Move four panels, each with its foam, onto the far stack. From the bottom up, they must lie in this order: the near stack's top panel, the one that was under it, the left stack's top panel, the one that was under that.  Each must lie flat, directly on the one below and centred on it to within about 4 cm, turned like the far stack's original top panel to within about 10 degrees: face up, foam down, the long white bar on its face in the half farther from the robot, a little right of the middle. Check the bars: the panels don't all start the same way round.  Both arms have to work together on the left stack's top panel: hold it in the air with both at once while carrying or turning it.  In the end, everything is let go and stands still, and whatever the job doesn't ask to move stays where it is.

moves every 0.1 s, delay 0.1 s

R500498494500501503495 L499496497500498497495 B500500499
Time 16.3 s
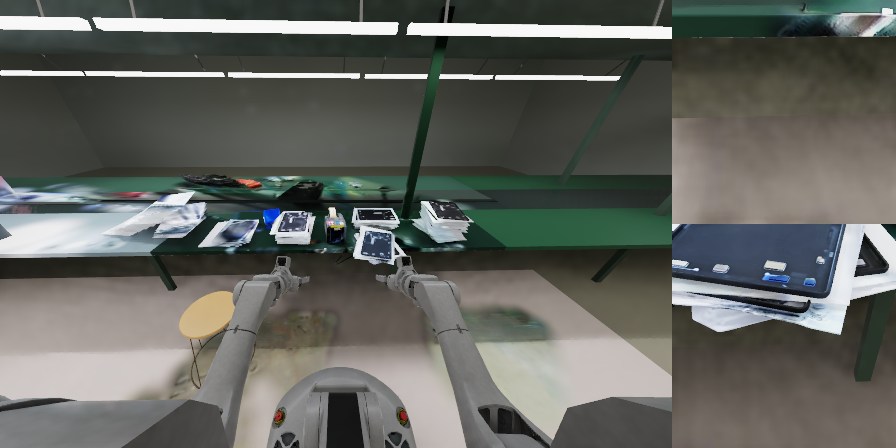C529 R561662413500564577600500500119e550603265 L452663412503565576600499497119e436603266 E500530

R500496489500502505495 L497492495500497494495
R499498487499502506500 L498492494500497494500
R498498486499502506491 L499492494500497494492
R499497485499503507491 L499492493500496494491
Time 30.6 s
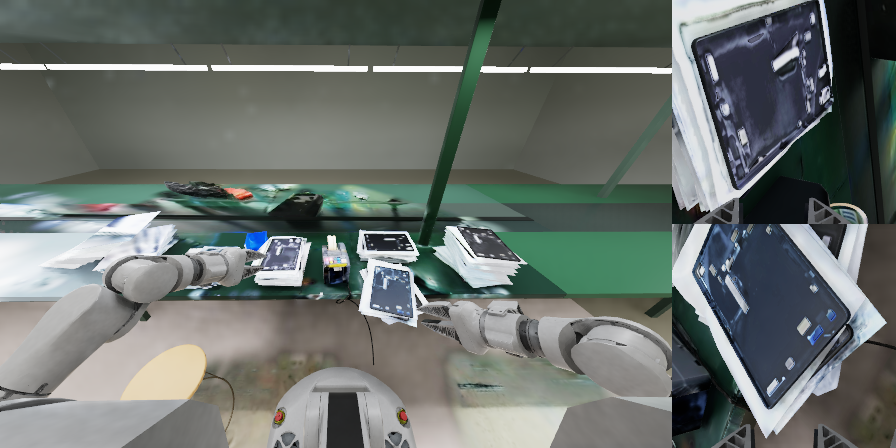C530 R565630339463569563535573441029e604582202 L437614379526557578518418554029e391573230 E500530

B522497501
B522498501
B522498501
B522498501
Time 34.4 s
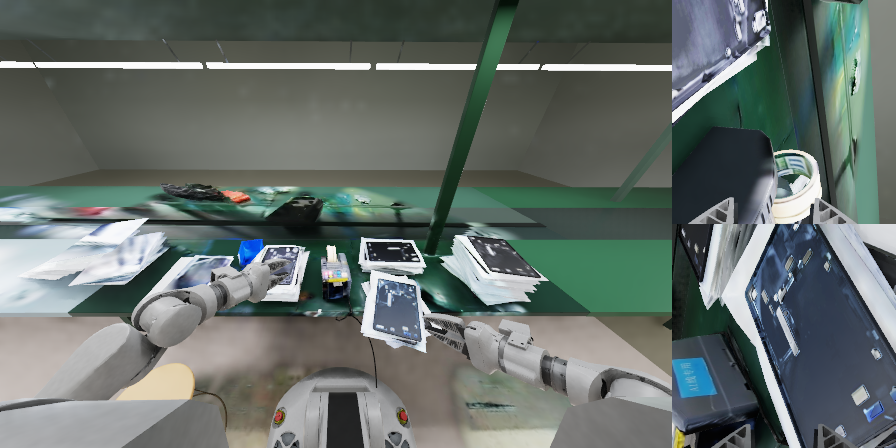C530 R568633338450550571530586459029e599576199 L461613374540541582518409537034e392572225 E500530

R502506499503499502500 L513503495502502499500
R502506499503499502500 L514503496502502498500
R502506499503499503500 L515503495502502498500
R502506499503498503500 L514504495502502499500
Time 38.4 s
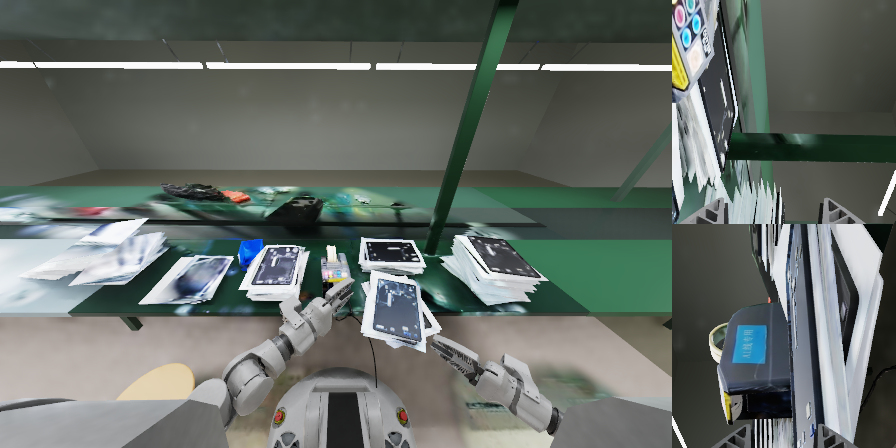C530 R577653335430507571505600496029e602591231 L514618359566505575503400505043e409590228 E500530

R498505501 L507501499502501499500
R498505501 L507501499
R498505501 L507501498
R498505501500500501500 L506500498501501499500
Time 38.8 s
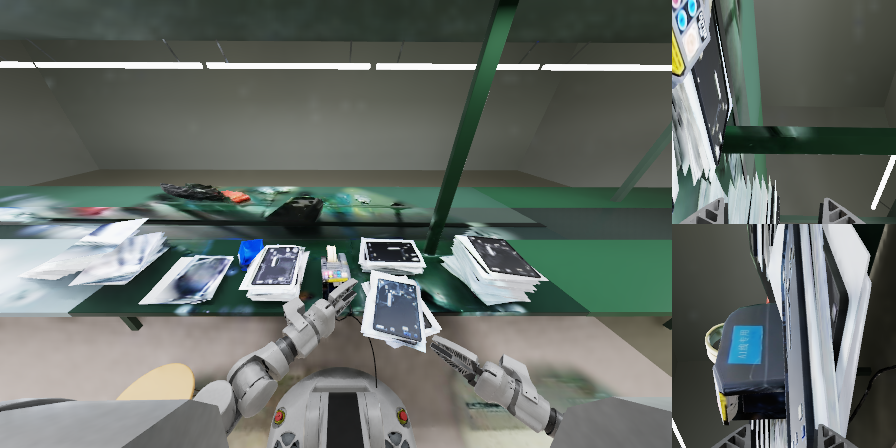C530 R577654335430507571505600496029e602592233 L516618359567503574502400503043e411591228 E500530

R498505501 L506501498
R498505501 L506502499
R498504501 L507501499501501499500
R498504501 L506501499
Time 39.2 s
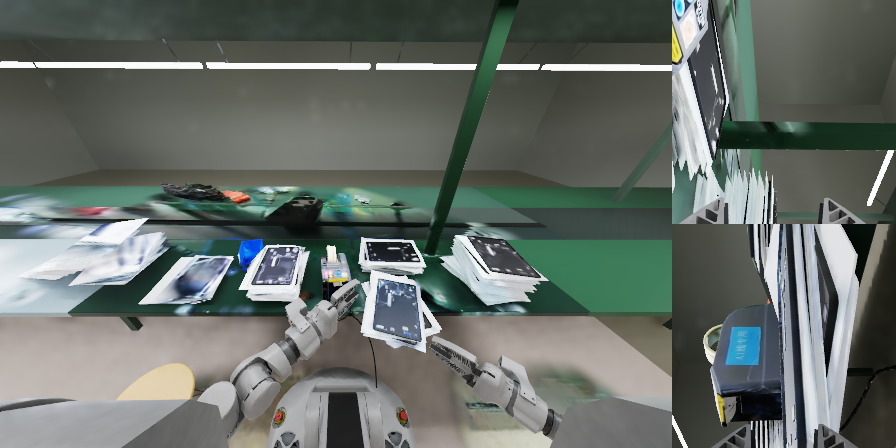C530 R577656336430506571504600496029e601593235 L517619358567502574501400502043e411592228 E500530

R498505501 L506501498
R498505500 L507501498501502500500
R498505500 L506501498
R498503501e503499506 L505501499
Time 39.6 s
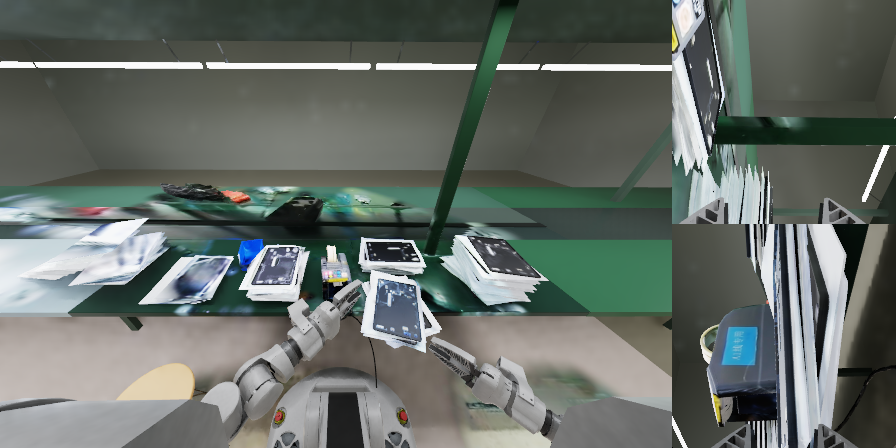C530 R577657336430506571504600496029e601593236 L519619358568501573500400501043e412592229 E500530

R498502501e504498504 L504501498
R501501501 L503501499
R501501501 L502501499
hold
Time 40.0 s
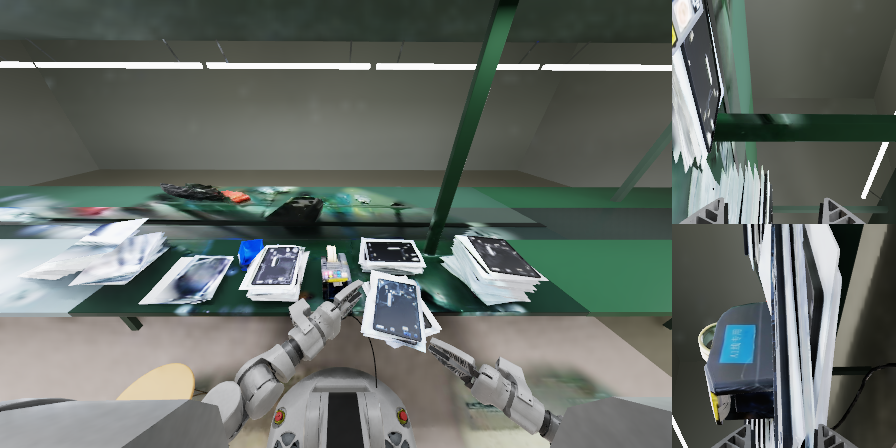C530 R576658335430506571505600496029e601593236 L520619358569500573500400500043e412592230 E500530

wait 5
R497499503501503500500
R495498506502506501500
R490500506501504501500
R487502507
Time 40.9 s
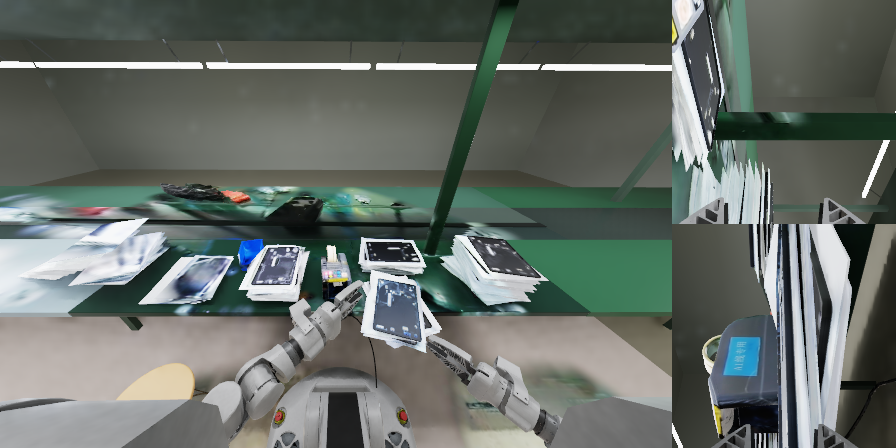C530 R575658338433505574504600497029e599593234 L520619358569501573500400500043e412592230 E500530

R489499510
R490498511
R493497509
R495497506
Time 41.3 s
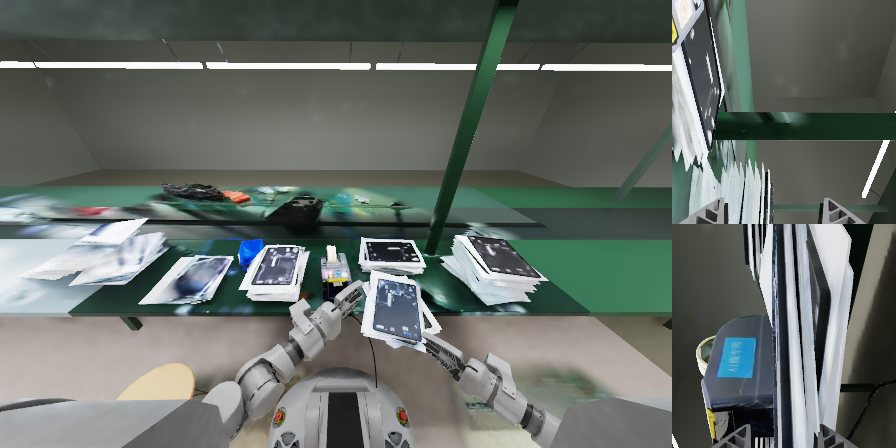C530 R571658342433505574504600497029e598594233 L520619358569501573500400500043e412592230 E500530

R498498503500500501470
R499498502500500501470
R499499501500500500489
R499499500500500500491
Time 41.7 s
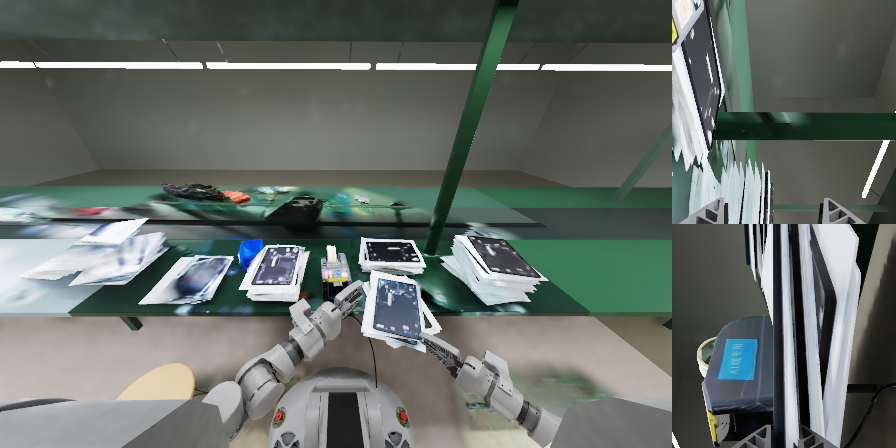C530 R570658342433505574504600497009e597595234 L520619358569501573500400500043e412592230 E500530

R500499500500500501491
R500499500500500501491
R499490500501500501491
R498481500502500501491
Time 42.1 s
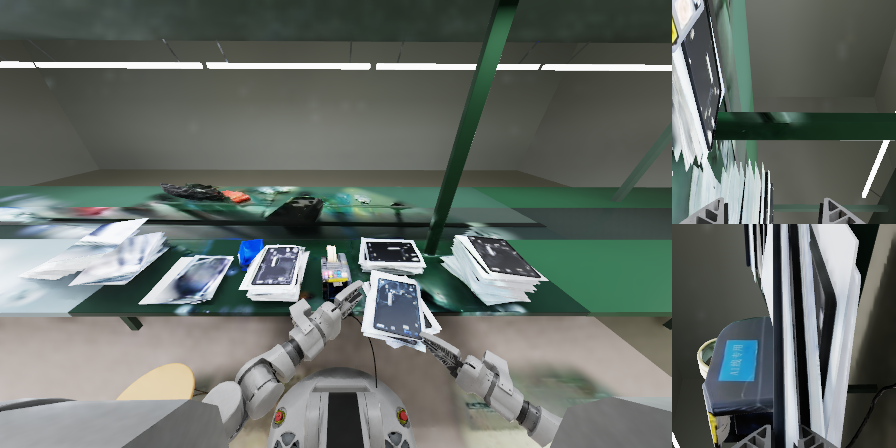C530 R570657343433505574504600497009e597594233 L520619358569501573500400500043e412592230 E500530

R499467502503500503491
R498458504503500503491
R494455514502501502491
R489458521500502501491
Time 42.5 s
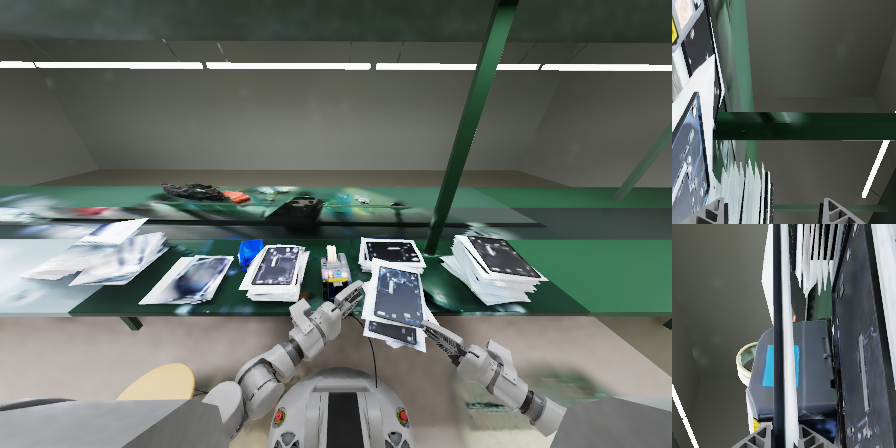C530 R570641347434500575501600501009e599592227 L520619358569501573500400500043e412592230 E500530

R487458526500503501491
R487457528500503501491
R487458529500503501491
R487457530501503501491
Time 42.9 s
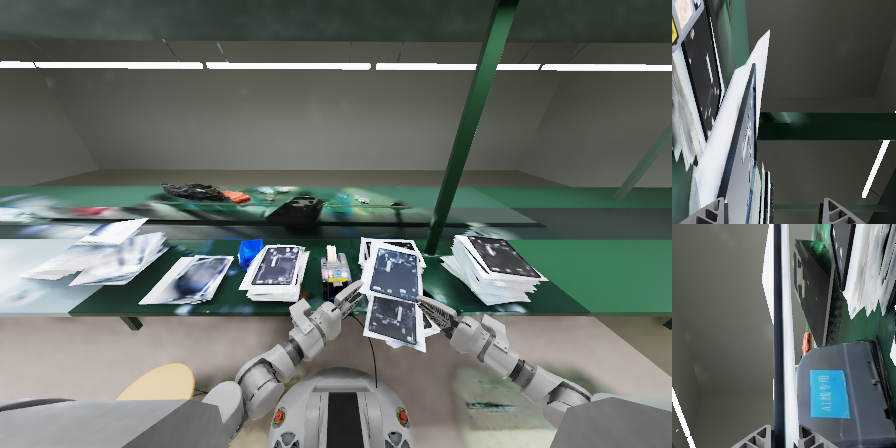C530 R565625359438500578501600500009e598592224 L520619358569501573500400500043e412592230 E500530

R492473517
R498488507
R501498502
R501498502
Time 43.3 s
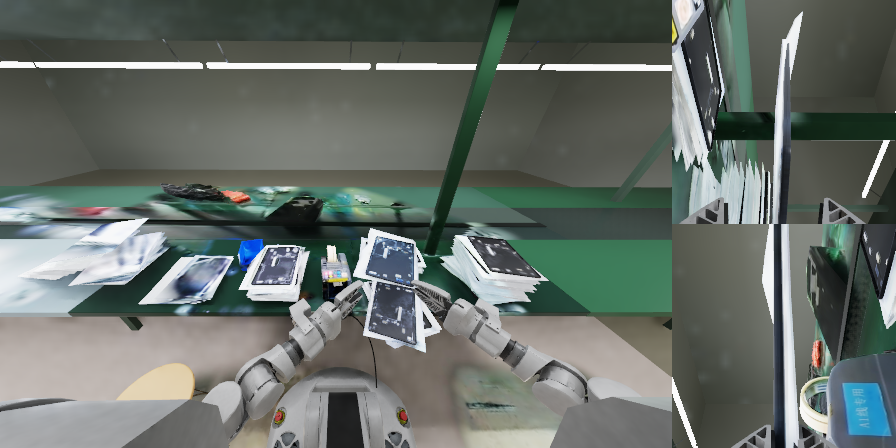C530 R563619363439500579500600501009e596592223 L520619358569501573500400500043e412592230 E500530

R501498501
R501498501
R501498501
R501498501
R501498501
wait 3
L504499505
L508499509
L508499511
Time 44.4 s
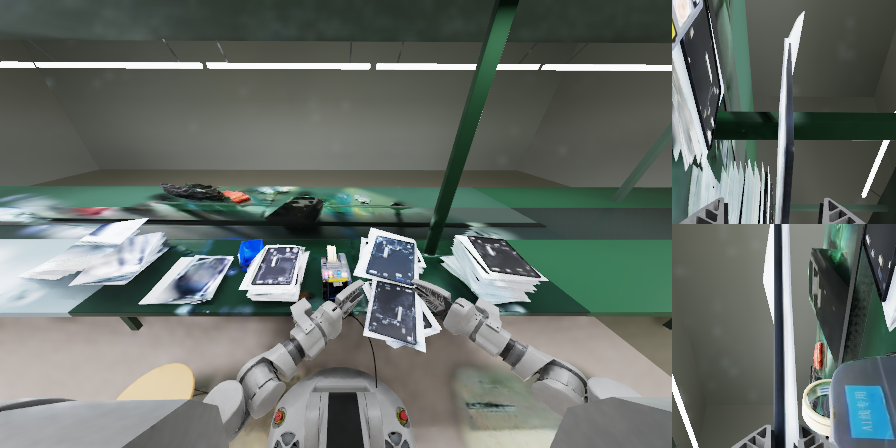C530 R563618363439499579500600501009e596592224 L522619359569501572500400501043e413593231 E500530

L508498512
L508498512
L509498513
L508498513
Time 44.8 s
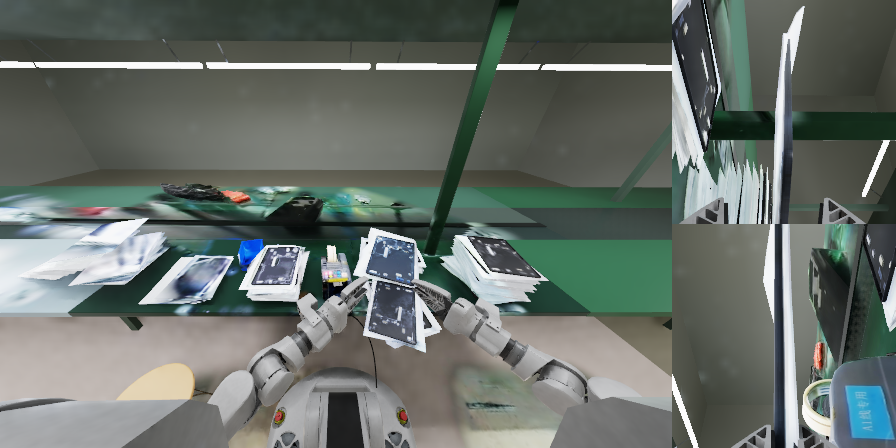C530 R563618363439499579500600501009e596592224 L525618362569501572500400501043e416595234 E500530

L508498514
L508498513500499499500
L508498513500499499490
L508499513500499500490
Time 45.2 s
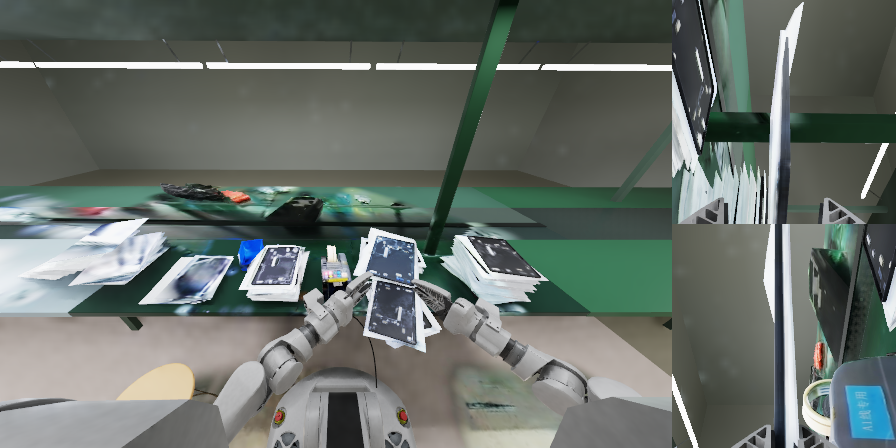C530 R563618363439499579500600501009e596592224 L530618367569500572499400501038e419597239 E500530

L509499513500500500495
L509499513
L506499510
L506499508500500500496
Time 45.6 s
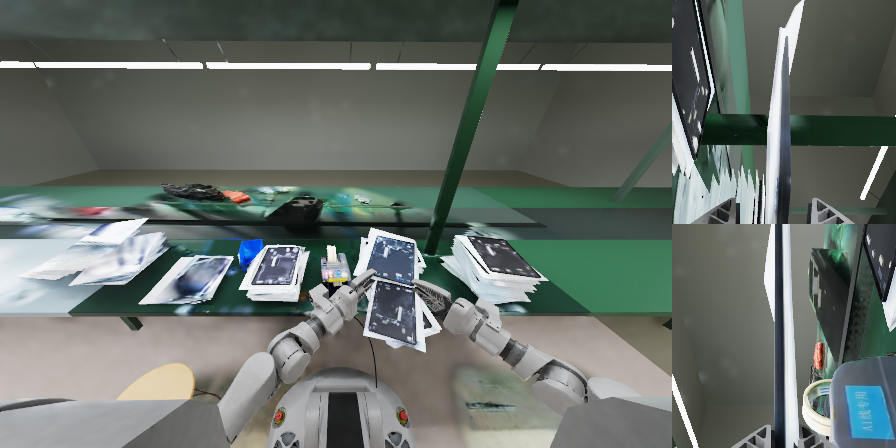C530 R563618363439499579500600501009e596592224 L533617372569500572499400501032e422599243 E500530

L506500507
L504500505500499500470
L501500503500499500473
L499501501500499500491
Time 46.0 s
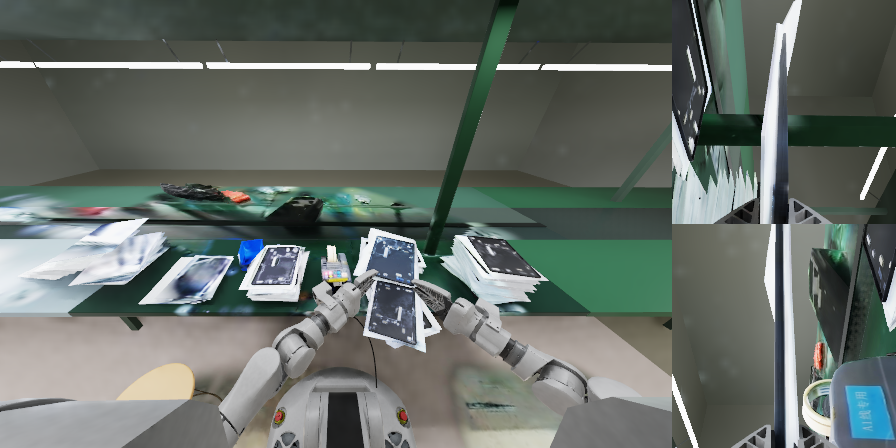C530 R564618364439499579500600501009e596592224 L535617373569500572499400501010e424600245 E500530

L498500501500500500491
L498500501500500500491
R500501499500499500535
R500501499500499500535
R498503505499499499528 L497499503500503500491
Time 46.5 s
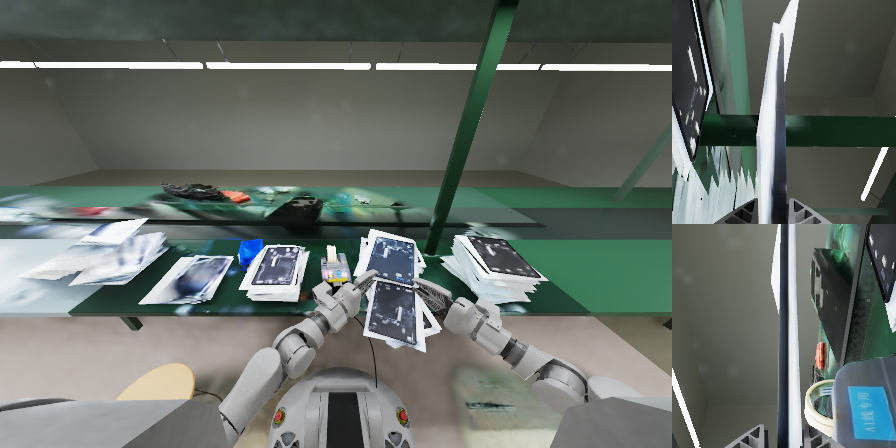C530 R564617364439499579500600502038e597593225 L535618373569500572499400501010e423599246 E500530

R496503510499498499505 L496499506500506500491
R497502513500497500500 L495499507501507500491
R499502514500497500500 L496498507501507500491
R499501515500497500500 L495498507501508500491
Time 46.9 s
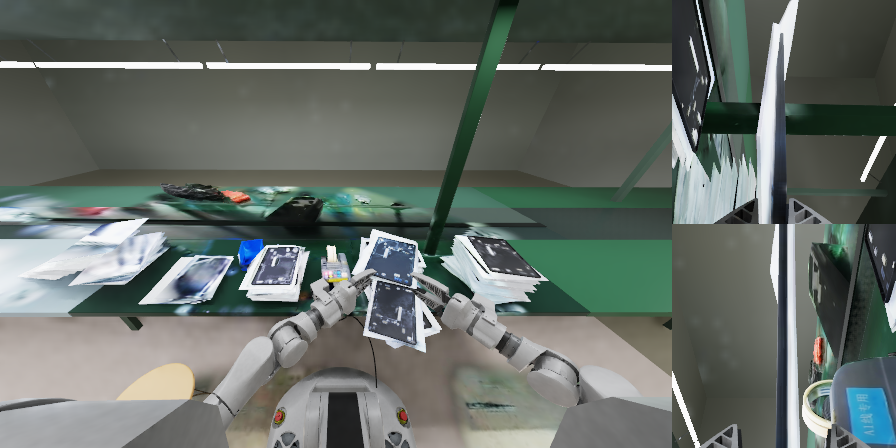C530 R563618368437499577500600501042e598593230 L533619375575500566499400501010e419598252 E500530

R499501515500496499500 L495497508501508500491
R500501515500496499500 L494498509501508500491
R501501515500497499500 L495497509501508500491
R501501514499497499500 L494497509501509500491
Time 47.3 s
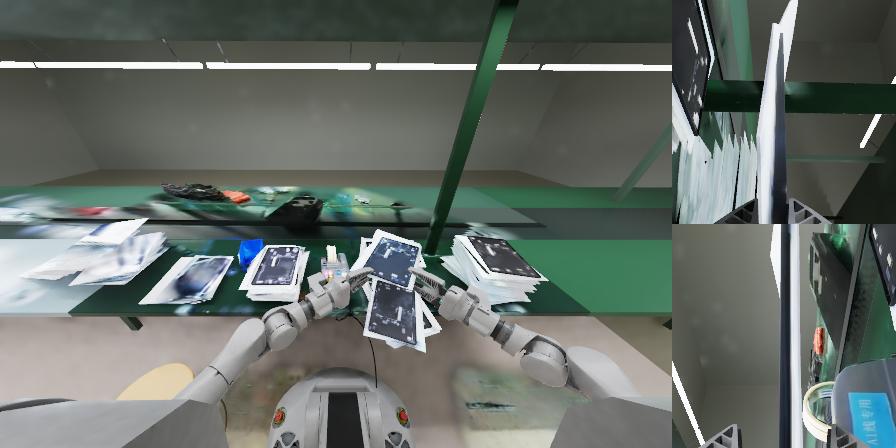C530 R563618374434499575500600501042e600593239 L531619378582500557499400501010e416594262 E500530

R502501514499496499500 L495497508501510500491
R504501515500496499500 L495497509501510500491
R505501515500496499500 L494496510501509500491e499487532
R504500512 L495496508501507500491e501490524
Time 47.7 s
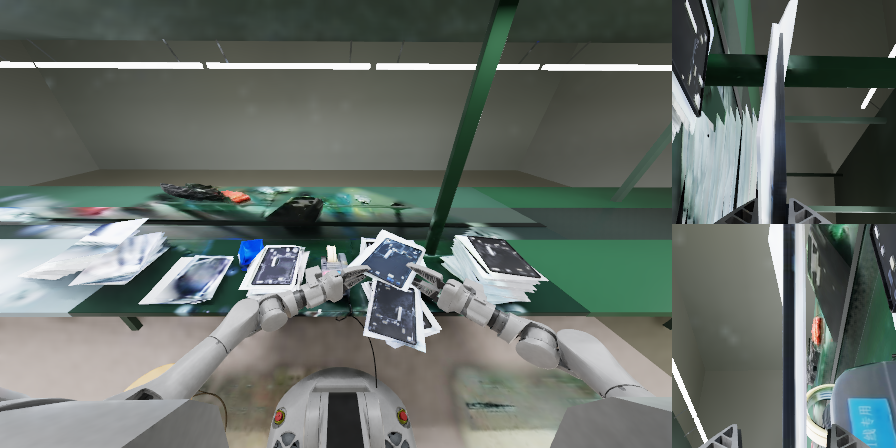C530 R563618379430500572500600500042e602593248 L530619380588500547500400501010e414590272 E500530

R505500510500498500500 L496496507501506500491
R504502509500497500500 L497496506500507500491
R504502507500498499460 L498497504500505500491
R503499504500499499460 L499496504
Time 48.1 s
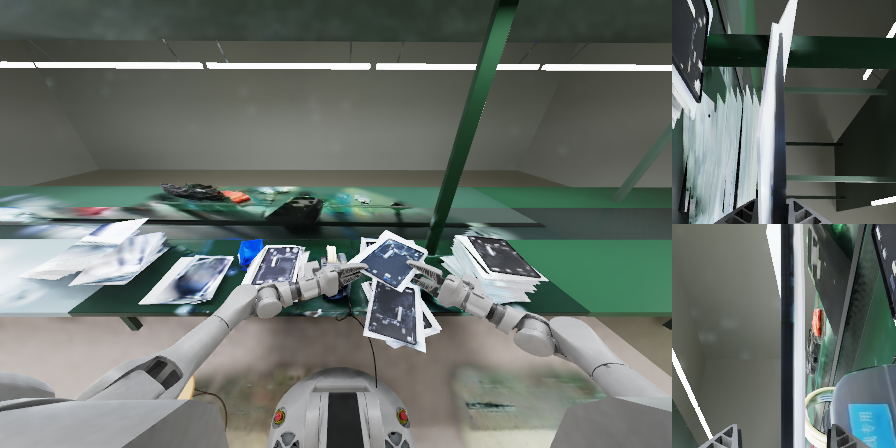C530 R565618383428500569500600501023e603591256 L528619383592500539500400501010e414586282 E500530

R500502499500499499476 L501498500
R500502499500500500490
R500502499499500500490
R500503499499500500490
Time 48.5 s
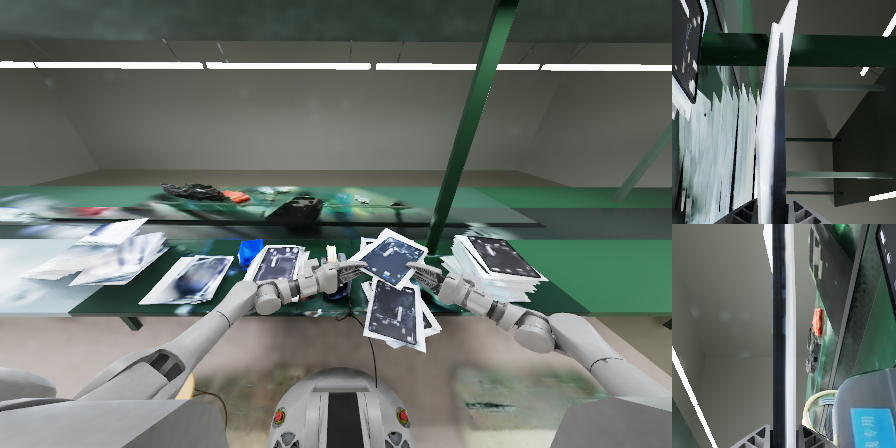C530 R565618383428500569500600500010e603591257 L528618383592500539500400501010e414585283 E500530

R500502498 L500500499500500500535
R500502498 L500500499500500500535
R500501503500502500490 L494500497500500500528
R501499509500504500490 L488500495500500500505
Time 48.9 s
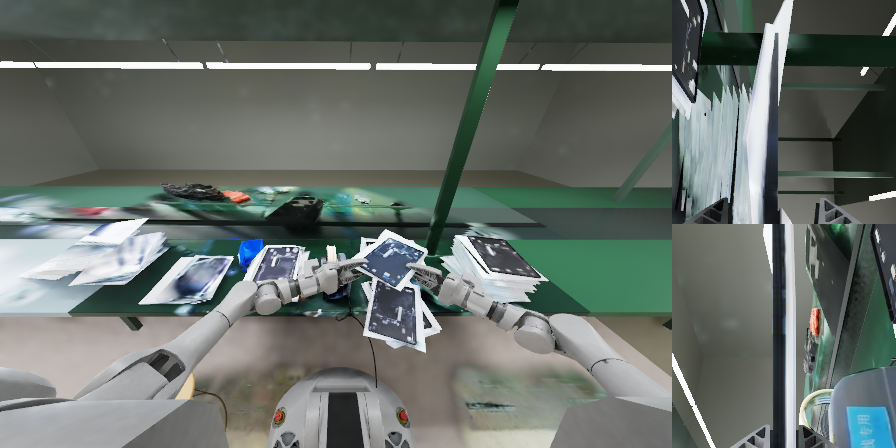C530 R565619383428501569501600500010e603591257 L527618382592500539500400501043e414585283 E500530

R502497512501506500490 L485499494
R501497508501504501490 L490499496
R501498509500505501490 L491499496
R502499514500507501490 L489498496
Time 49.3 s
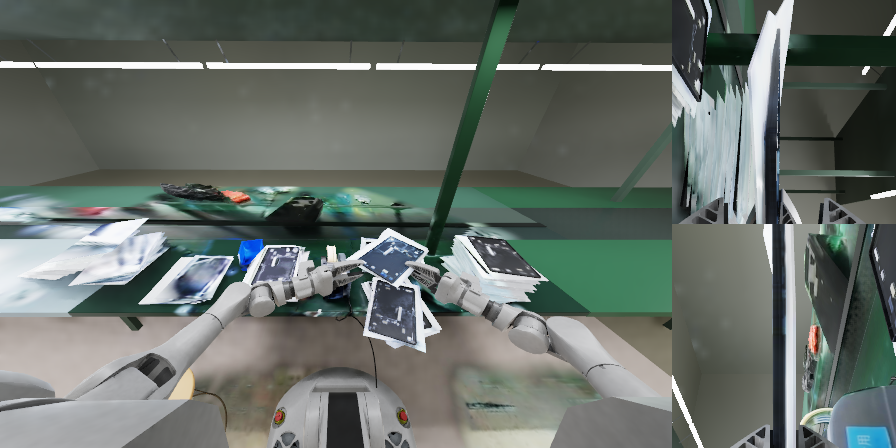C530 R565619387433501574502600500010e600593254 L523618381592500539500400501044e411584281 E500530

R502498516501509501490 L488498496
R502499515500509501490 L488498496
R502498514500508501490 L488498495
R502499514500508500490 L492499496
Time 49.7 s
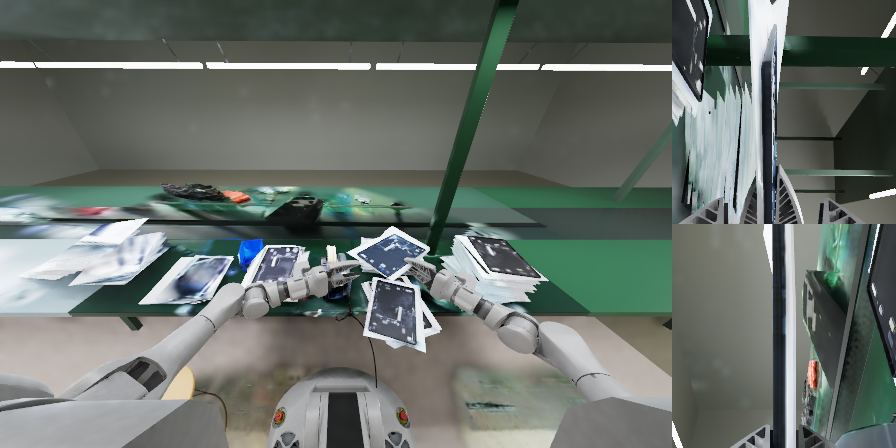C530 R566620392440501580502600499010e596596251 L519618379592500539500400501044e409584279 E500530

R503500515500508500490 L495499498
R503501515500508501490 L496498499
R503501516500508501490 L496498500
R502501515499508500490 L497498499
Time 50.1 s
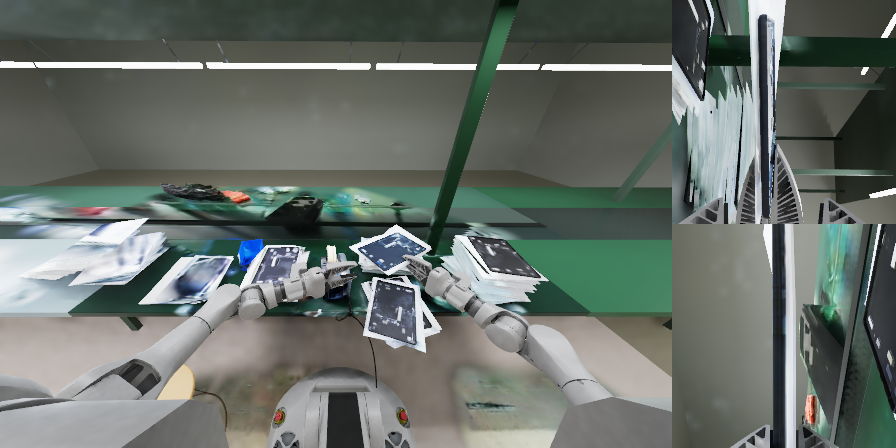C530 R567620399450502587502600499010e590599249 L518618378592500539500400501044e408583278 E500530

R501504514499508500490 L497498499
R501505514499508500490 L496498499
R500506514499507500490 L496499499
R500505514499507500490 L497499499
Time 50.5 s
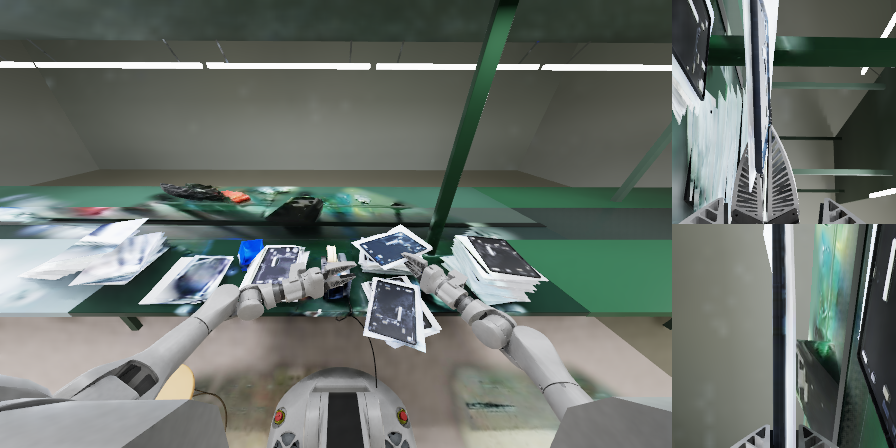C530 R568623405460504591502600497010e584601248 L517618378592500539500400501044e407583278 E500530

R501504515499508500490 L497499499
R500501511500505500490 L497498500
R500501511500505500490 L497498500
R502503514499507500490 L497498500
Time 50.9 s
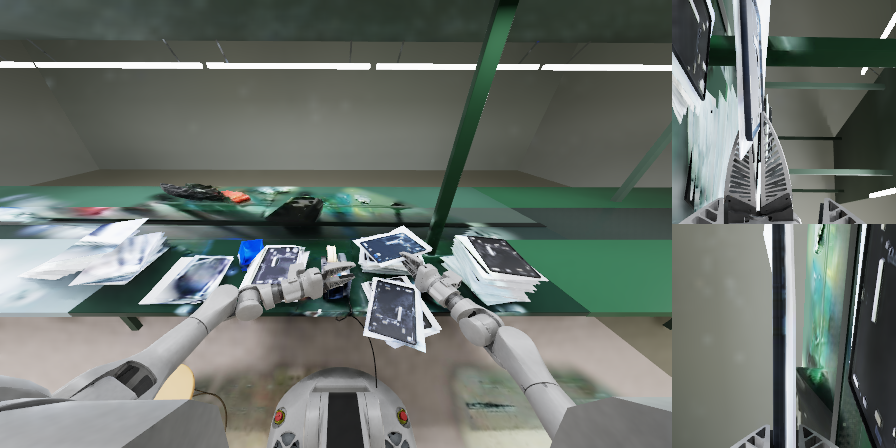C530 R568625409467506594503600495010e579602249 L516618378592500539500400501044e407583278 E500530

R501503515499507500490 L497498499
R501502515499507500490 L497498499
R501503516499508500490 L497498499
R500500512500506500490 L497498500
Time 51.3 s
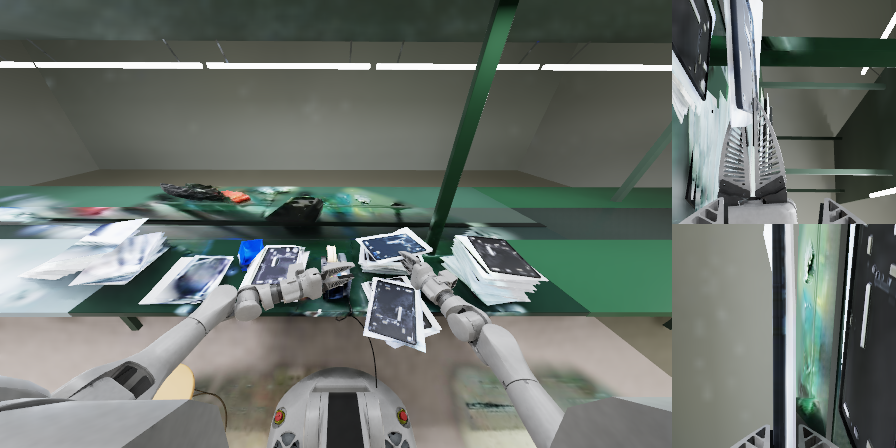C530 R569628414477508597503600492010e573603250 L515618377592500539500400501044e407583277 E500530

R500500512500505500490 L497498499
R502502514499506500490 L497498499
R501504515499507500490 L497498499
R501504515499508500490 L497498500
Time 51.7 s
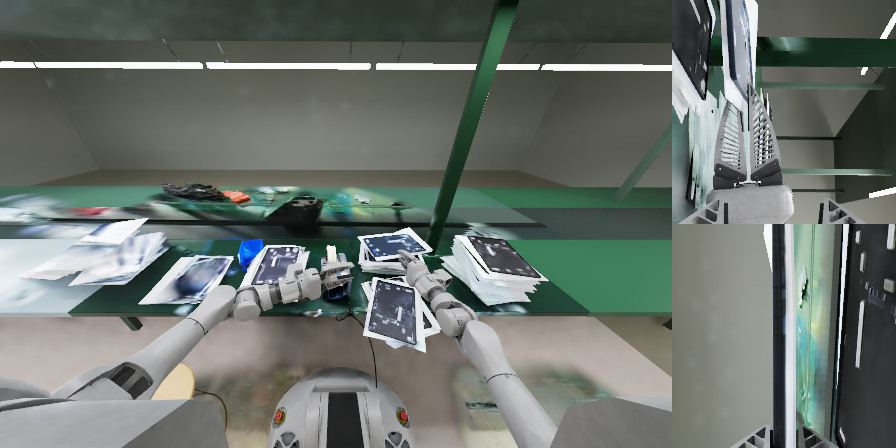C530 R570630419485509598502600491010e568604253 L515618377592500539500400501044e406582277 E500530

R501504515499508500490 L496498500
R500502512499505500490 L497498500
R501503510499504501490 L496499500
R501505510499505500490 L496499499
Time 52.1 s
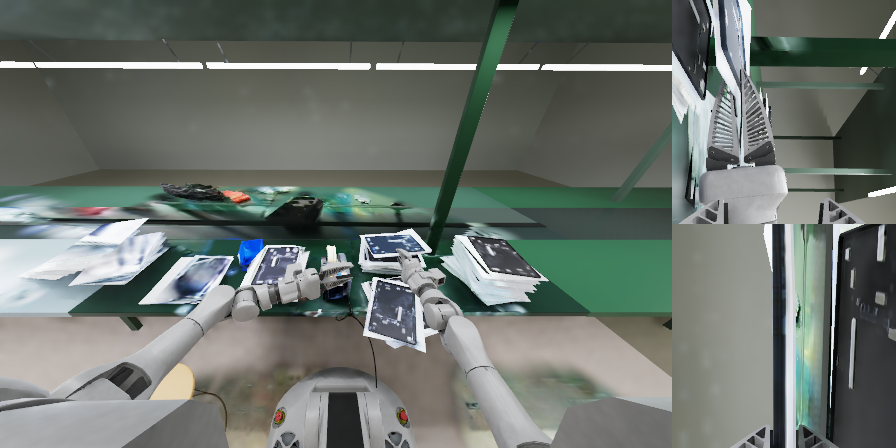C530 R570632423492511599502599489010e562604256 L514618377592500538500400501044e406582277 E500530

R500507510499505500490 L496499499
R500506510500504500490 L497499499
R501504509500504500490 L497498500
R500503509500504500490 L497498500
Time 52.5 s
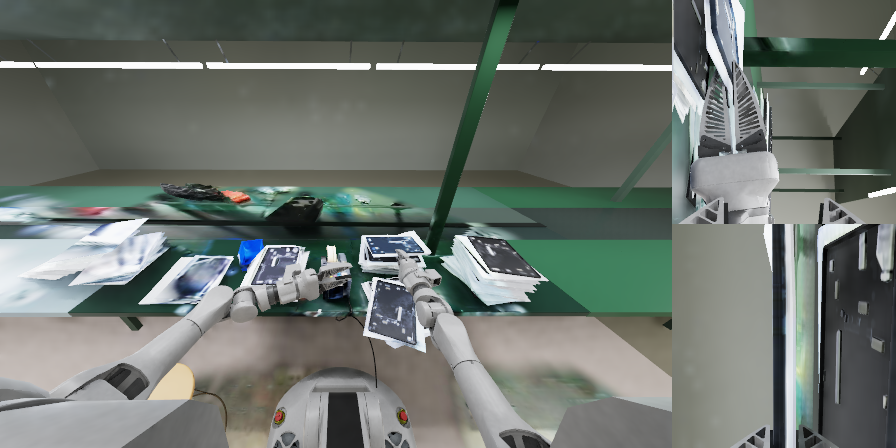C530 R571635426499512599501599488010e559603259 L513618376592500539500400501044e405582276 E500530

R499501506 L498498500
R499501504 L498498500
R500502502 L498498500
R500504502 L498499500
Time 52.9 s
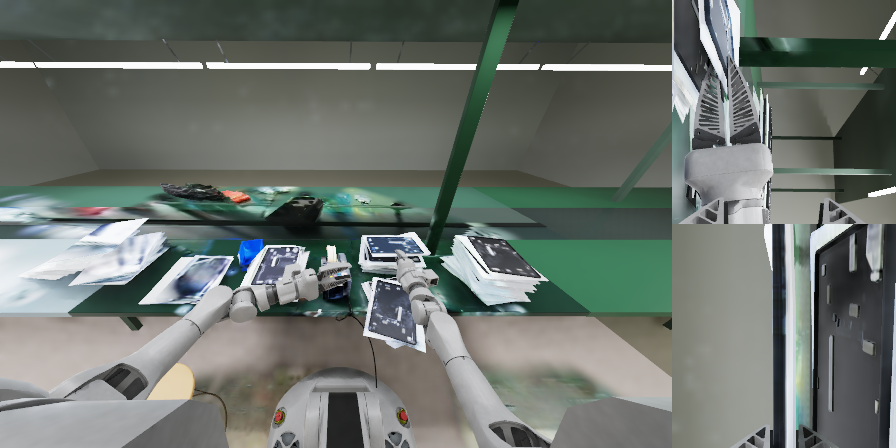C530 R571637428501513599501599487010e557603261 L512618376592500539500400501044e405582276 E500530

R499503502 L499499499
R499503502 L499500499
R499502502 L498500499
R499502502
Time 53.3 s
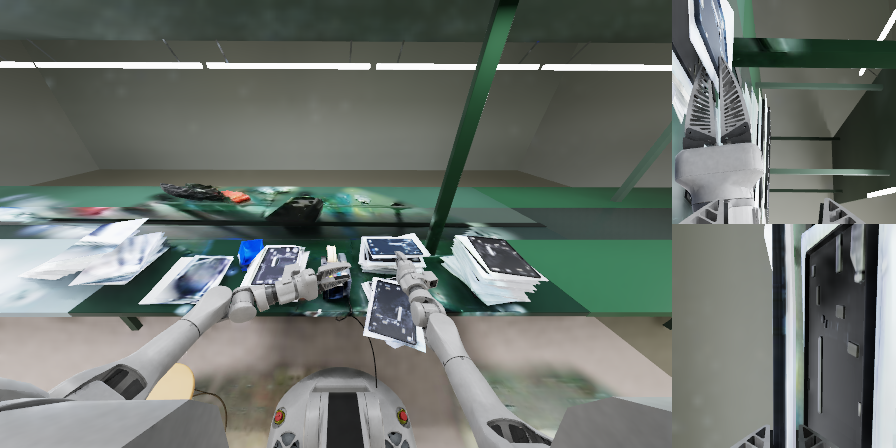C530 R571640428501513599501599487010e557602262 L512618376592500539500400501044e405582276 E500530

R499502502
R499502501
R498502501 L499499500
R498502502
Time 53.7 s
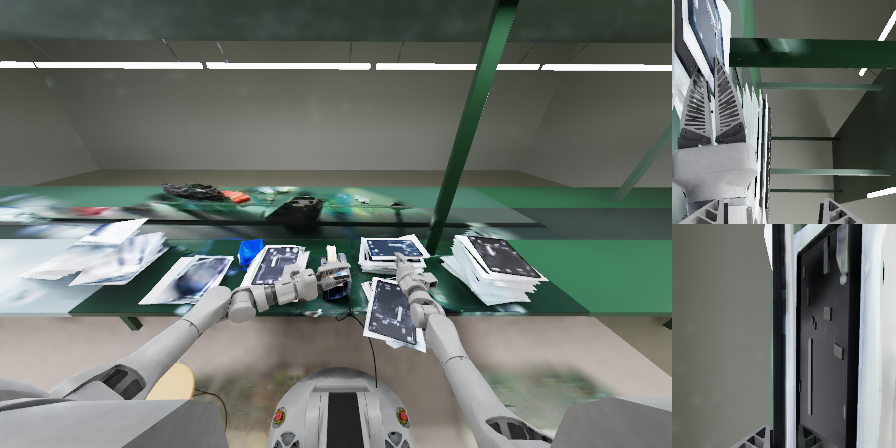C530 R571641428501513599501599487010e557602263 L512618376592500539500400501044e405582276 E500530

R498502502 L499500499
R499502502 L499500499
R498502502
R498501502
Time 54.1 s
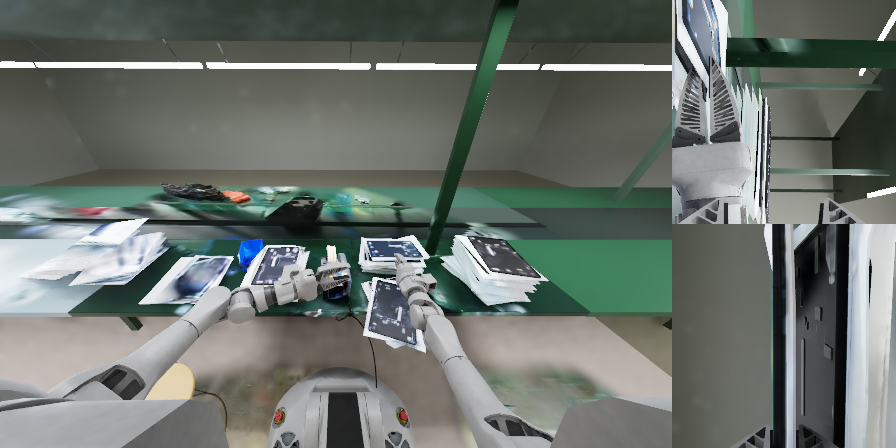C530 R571643428502512599501599488010e557602263 L511618376592500539500400501044e405582276 E500530

R498500501
R498500501
R498500501
hold
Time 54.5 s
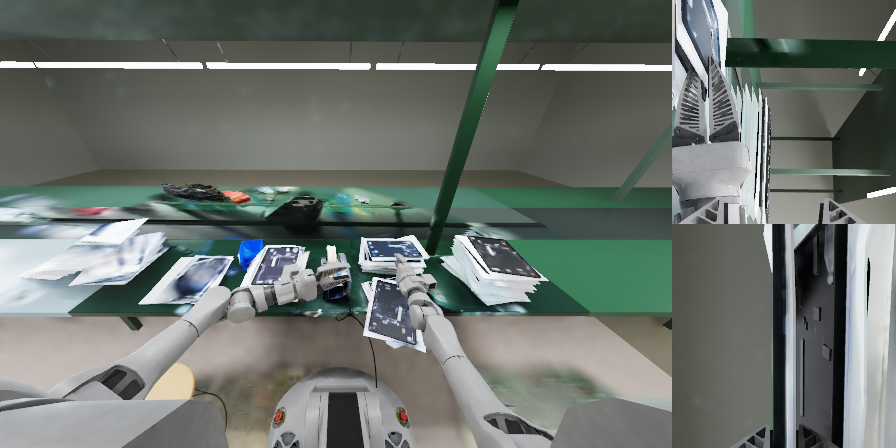C530 R571643428501512599501599488010e557602264 L511618376592500539500400501044e404582276 E500530

hold
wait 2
R500496500498501501514
R501492500497501501513
R502492500497500500519 L501500499
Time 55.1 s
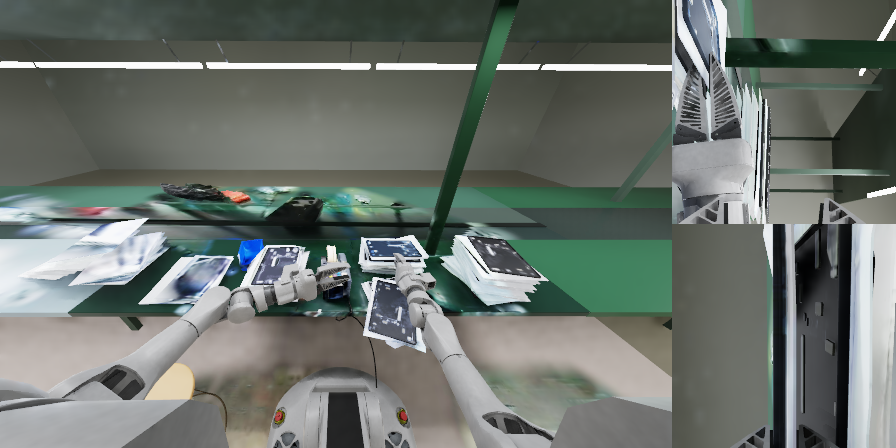C530 R570641429501514599500599486020e556602263 L511618376592500539500400501044e404582276 E500530

R503496500496500500509 L501500499500501500500
R503499493498501500505 L502501498500502500500
R503500487 L503501498
R504504488 L502501499
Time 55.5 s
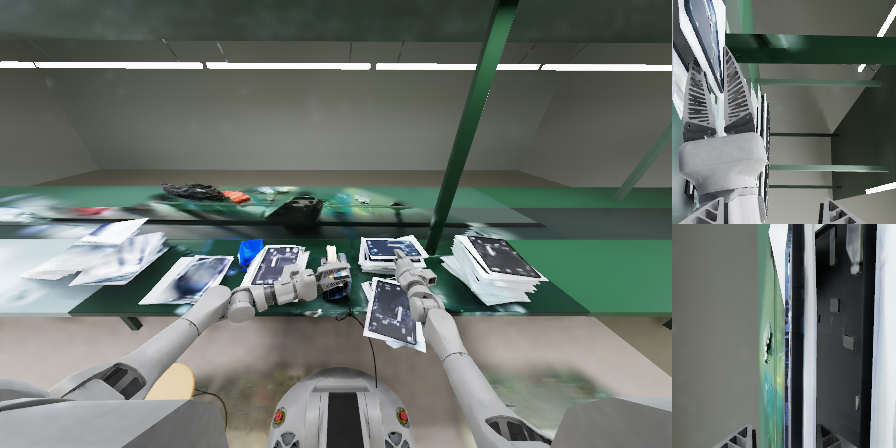C530 R570640427502517598500598483028e556602261 L512618375593500537499400501044e405581277 E500530

R504502488500499500500 L502501499500502500500
R505500486 L503501498
R506500483499498500500 L503500499
R505502483 L503501498500502500500
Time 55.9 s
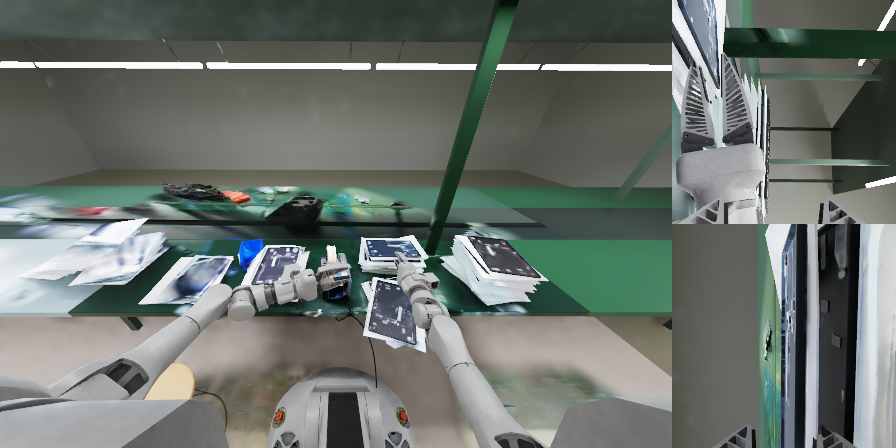C530 R570640423500517598501598483028e558603256 L512618375593500536499400501044e405581278 E500530

R505502484500498501500 L503501498
R504502484500497501500 L502500499
R506500484500497500500 L503500499500501501500
R506500483500496500500 L503501498500502501500
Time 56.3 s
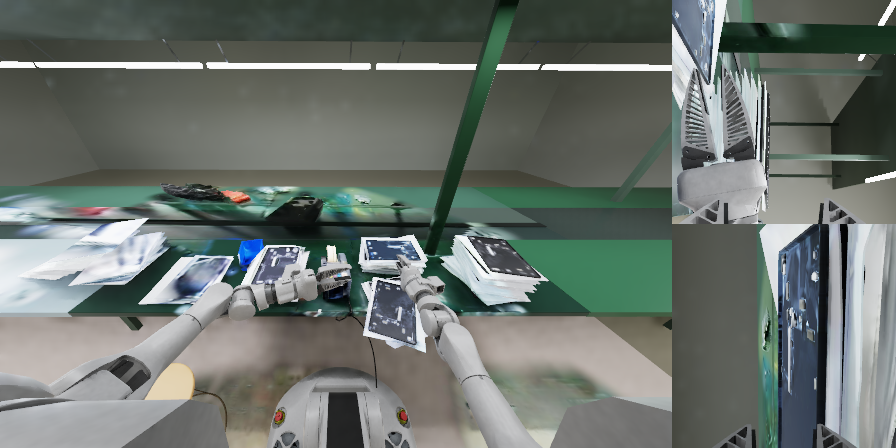C530 R571639417496517598501599483028e561604251 L513618374594500534500400501044e405581279 E500530

R506500483500496500500 L503500498
R506499483500496500500 L502501499
R506499483500496500500 L503501498500502500500
R506500486500497500500 L503501498e500496507
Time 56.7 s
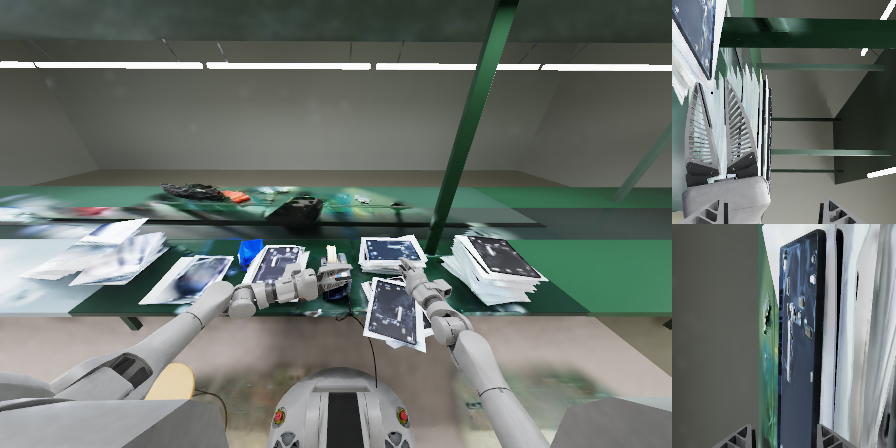C530 R572639411490517598502599483028e565604246 L513618374595500532500400501044e405580280 E500530

R503501486 L502500499
R501502484 L500499501
R502503483 L501499500500501500500
R502503483 L502500499
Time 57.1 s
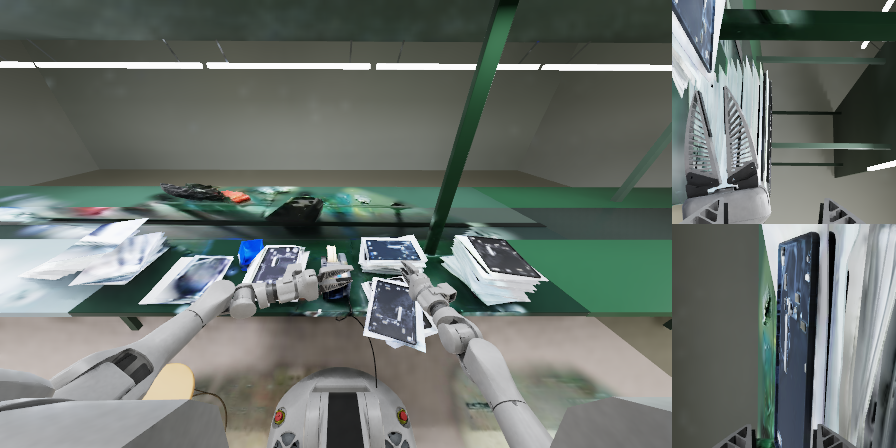C530 R572639406488517598503599483028e566604241 L514618373595500531500400501044e405579281 E500530

R502503483 L502501499500502500500
R502503483501501501500e493499486 L502501499
R502503483e492499486 L502500499
R500503485 L503500499
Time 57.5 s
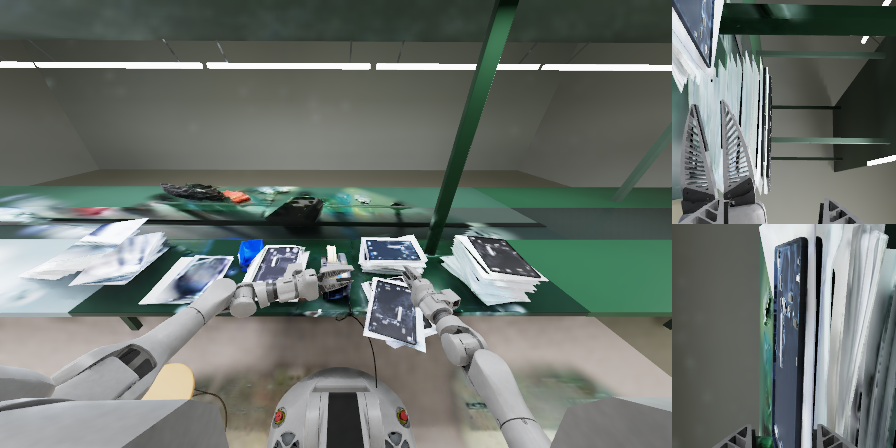C530 R572640400489516598502599484028e565603236 L514618373595500530500400501044e406578283 E500530

R501503485 L503501498500502500500e500496506
R501503484 L503501498e500495507
R501504483501501500500
R502504483 L500499501
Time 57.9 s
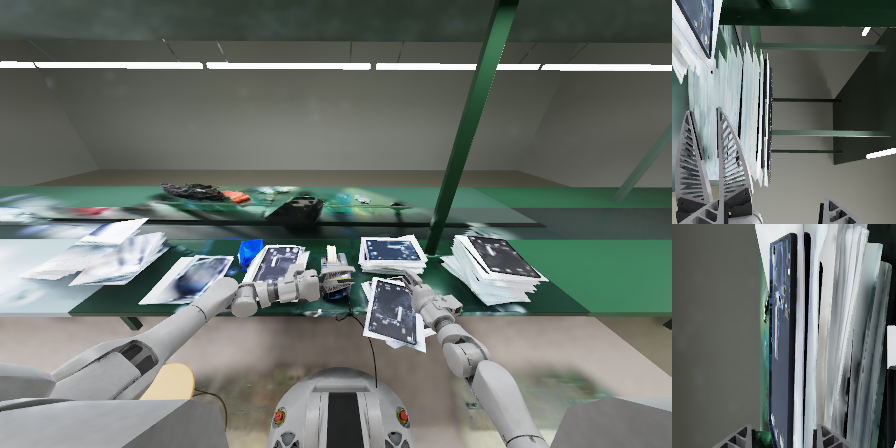C530 R571640395489515598502599485028e564603231 L515619372596500528500400501044e406578284 E500530

R502505482 L502499500500501500500
R501504482500502500500 L502500499
R502504483 L502500499500502500500
R500503485 L502501498
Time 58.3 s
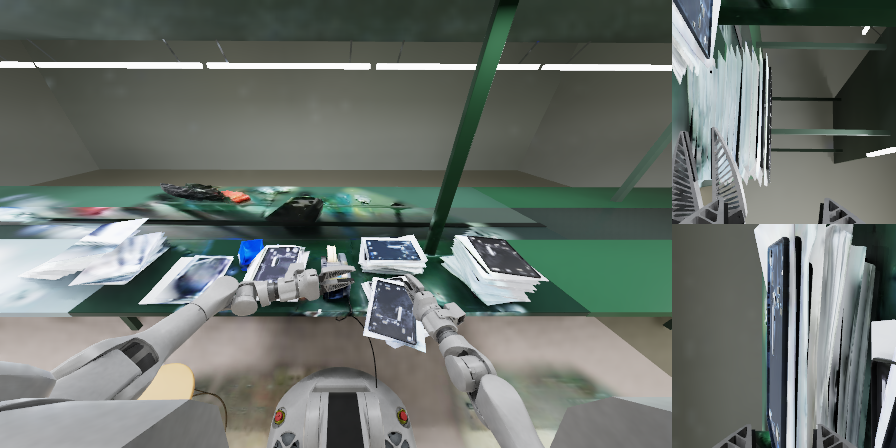C530 R571642389490515598502599486028e563602226 L516618372596500527500400501044e406577285 E500530

R500503484 L502501499
R500503483501501500500 L502501499500501500500
R500504483 L503501498e500495507
R500505483 L503500498500502500500
